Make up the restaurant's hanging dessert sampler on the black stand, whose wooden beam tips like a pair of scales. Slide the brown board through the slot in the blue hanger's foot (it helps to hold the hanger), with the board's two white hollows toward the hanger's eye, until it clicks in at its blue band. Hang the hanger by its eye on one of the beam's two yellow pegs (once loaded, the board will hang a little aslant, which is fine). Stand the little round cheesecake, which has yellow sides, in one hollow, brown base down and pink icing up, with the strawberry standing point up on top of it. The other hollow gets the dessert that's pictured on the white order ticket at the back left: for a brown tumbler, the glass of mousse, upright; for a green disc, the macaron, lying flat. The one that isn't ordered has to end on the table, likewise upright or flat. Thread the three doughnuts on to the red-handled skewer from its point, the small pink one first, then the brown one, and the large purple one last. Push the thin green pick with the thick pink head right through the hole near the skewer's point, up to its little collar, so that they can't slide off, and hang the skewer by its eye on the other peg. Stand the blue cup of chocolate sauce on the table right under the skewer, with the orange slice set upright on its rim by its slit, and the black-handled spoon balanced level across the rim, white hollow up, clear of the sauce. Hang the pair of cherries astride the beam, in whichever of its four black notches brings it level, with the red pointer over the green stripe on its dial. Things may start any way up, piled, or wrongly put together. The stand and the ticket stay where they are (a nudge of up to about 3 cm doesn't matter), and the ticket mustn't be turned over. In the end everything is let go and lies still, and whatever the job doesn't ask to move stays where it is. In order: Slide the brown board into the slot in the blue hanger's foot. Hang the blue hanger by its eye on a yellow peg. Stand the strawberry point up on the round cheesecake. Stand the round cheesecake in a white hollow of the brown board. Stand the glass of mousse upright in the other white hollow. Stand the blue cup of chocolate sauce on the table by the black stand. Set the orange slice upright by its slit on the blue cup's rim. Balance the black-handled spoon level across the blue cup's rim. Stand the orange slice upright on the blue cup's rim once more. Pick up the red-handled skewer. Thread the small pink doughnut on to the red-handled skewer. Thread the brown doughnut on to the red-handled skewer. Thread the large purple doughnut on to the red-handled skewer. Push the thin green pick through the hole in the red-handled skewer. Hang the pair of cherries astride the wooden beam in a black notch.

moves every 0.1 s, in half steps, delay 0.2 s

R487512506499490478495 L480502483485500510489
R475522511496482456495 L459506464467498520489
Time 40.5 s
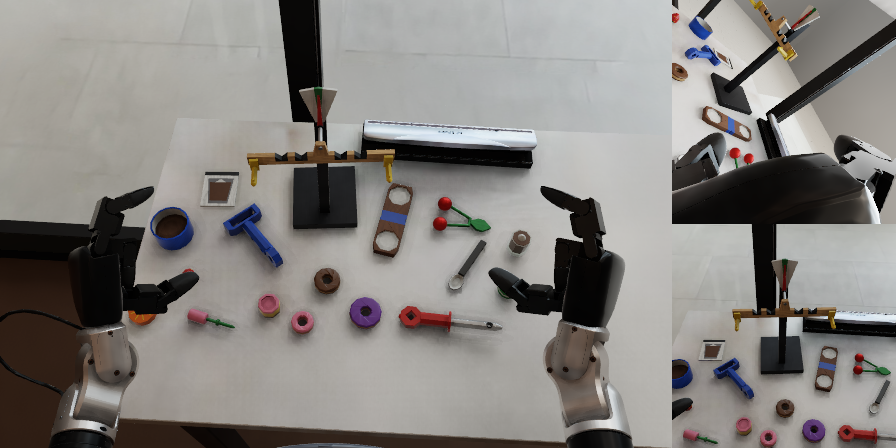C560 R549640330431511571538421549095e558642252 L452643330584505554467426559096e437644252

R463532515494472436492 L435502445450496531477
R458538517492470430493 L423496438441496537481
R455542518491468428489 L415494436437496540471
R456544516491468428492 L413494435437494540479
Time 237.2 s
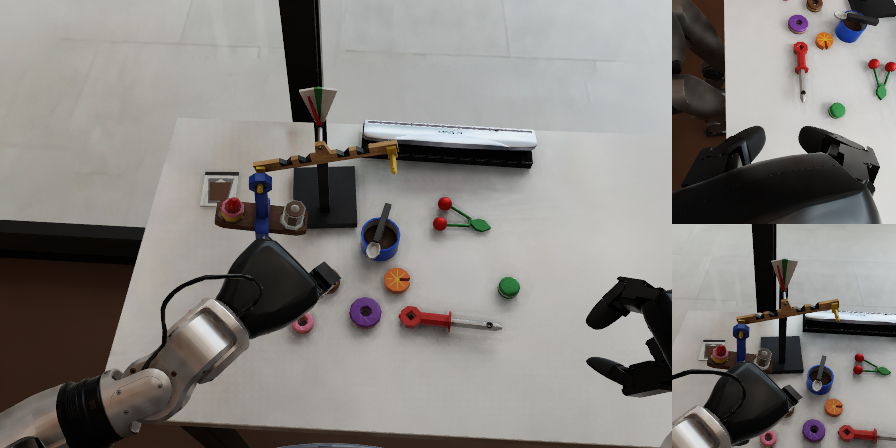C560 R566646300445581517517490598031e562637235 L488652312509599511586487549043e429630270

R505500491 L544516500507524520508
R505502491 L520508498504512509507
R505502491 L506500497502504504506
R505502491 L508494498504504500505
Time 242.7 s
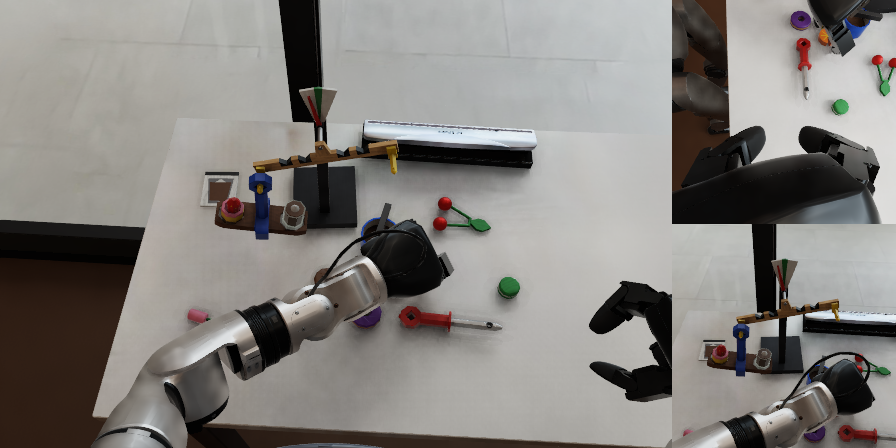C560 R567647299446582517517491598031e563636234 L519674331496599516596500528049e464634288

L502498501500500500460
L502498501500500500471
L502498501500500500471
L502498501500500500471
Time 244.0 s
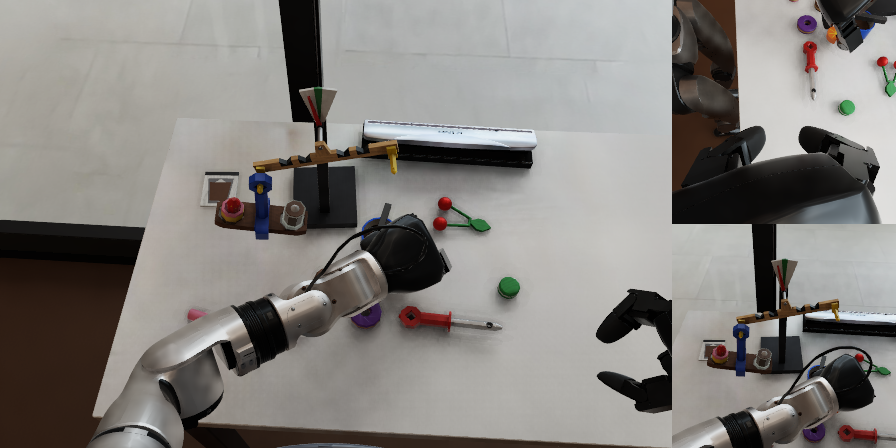C560 R567643294443581515517494598031e563635231 L518669331496598517596499528033e461634288

R476418423485500549500 L475434476513494419490
R447438452479500564500 L474434478512492417490
R428458476475502574500 L471434478515492416490
R414480500471502578500 L472436477514494418490
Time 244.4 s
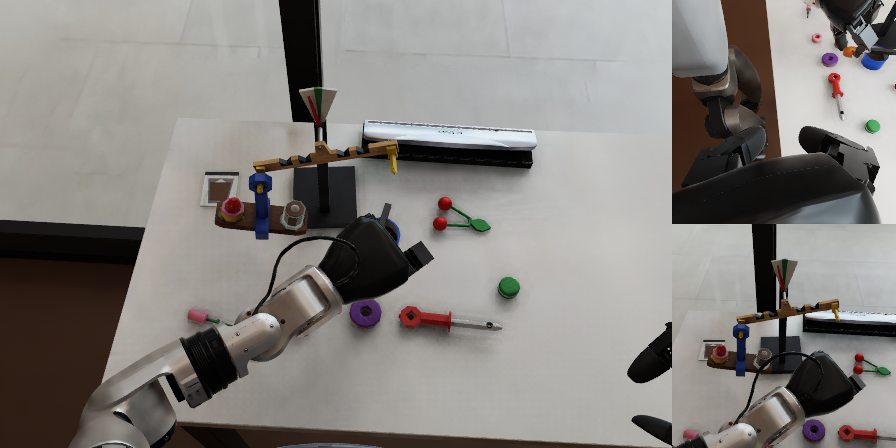C560 R565631281427568509516505599031e564631227 L513661326533592521587462531033e450639280

R409492514469502580500e512508528 L469440475514494418490
R403500522467500580500e504520540 L468442472514496418490
R402504524467500580500 L466444471512494417490
R400510532467498580506 L464448470511494418490
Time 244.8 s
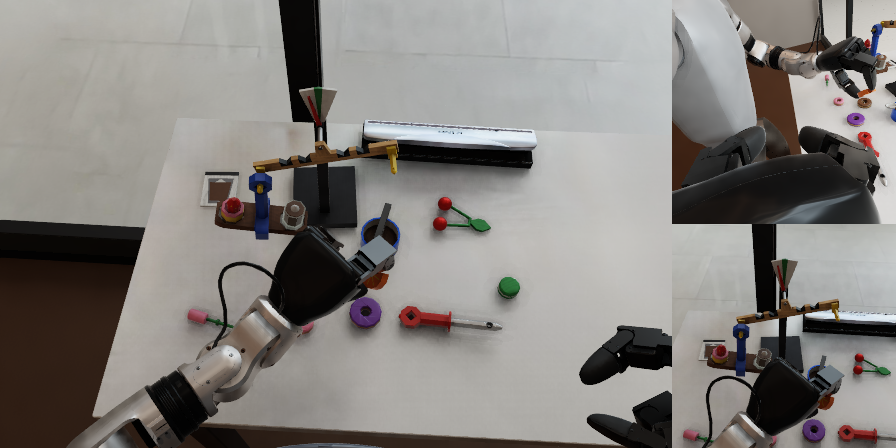C560 R551626281405531502510525596031e565631230 L508652322571564529557424530033e444644269

R397518537464498581506 L464452470508494419490
R396532550465496572509 L468456472508496423490
R395538557467492569508 L470460473508496428490
R405548572475490555512 L480478479504498454490
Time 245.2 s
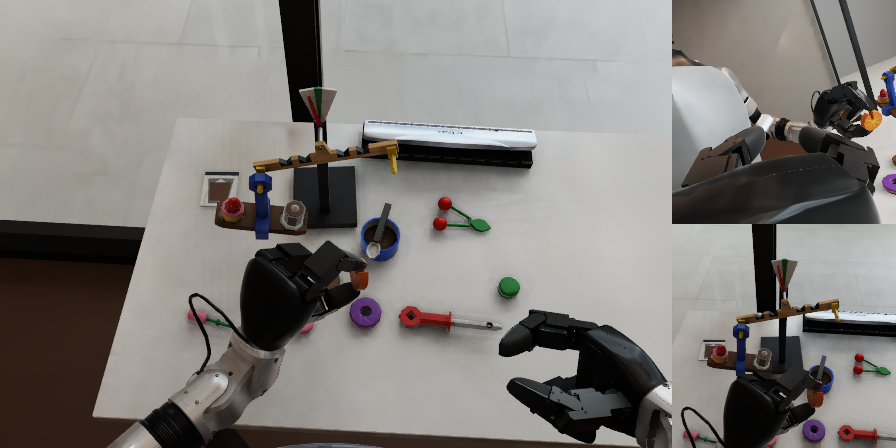C560 R534628289401486503497540591031e560640241 L502643318591522535513404525033e445646262

R416560580481492540511 L489494487501500479490
R429568586487494527517 L495504492
R431568585490496522515e473508549 L499506495
R444558572494496515516e482502547 L499506495
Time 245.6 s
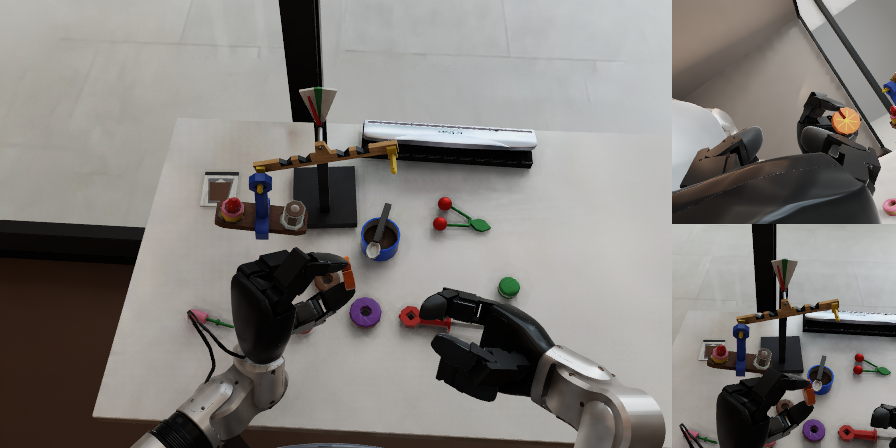C560 R520636302410457505481549585037e550647249 L499638315593497537488403522033e447648261

R452548558495496513513 L499506495
R467528532498496508510 L500506493e505504487
R477512512499494506508 L500506493e505504487
R484500500501494503506 L500506493
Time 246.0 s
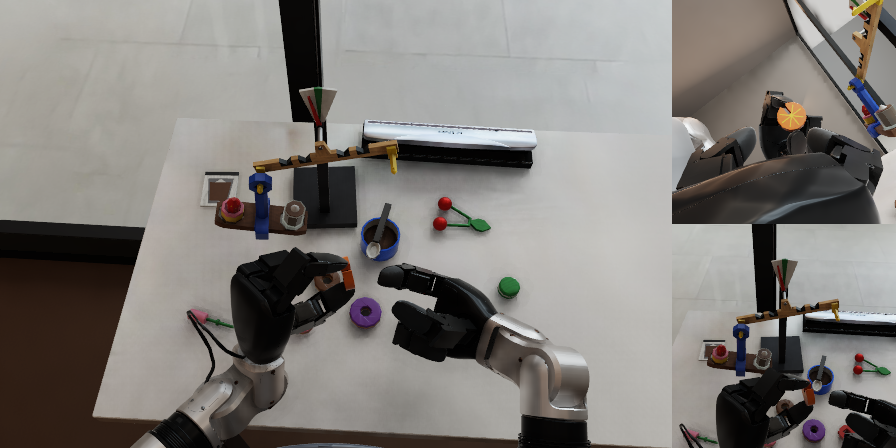C560 R512645314414450507477551583047e547647256 L499639315593496537488403522033e447648260

R487494499502494504506 L501506494
R487492499503494502505 L501506494
R487492499503494502505 L502506492
R487492499502496501505 L502506492
